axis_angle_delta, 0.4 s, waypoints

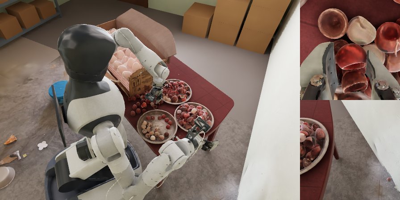R 458 -344 288, 93 25 -27, 26 -97 -3, 126. L 399 142 36, -19 -14 -97, -51 86 -3, 30. Camera 3 -717 1123, 25 61 -75, 93 -38 0

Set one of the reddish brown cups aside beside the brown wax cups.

left position: 1.0 0.8 5.0; gripper: 0.9
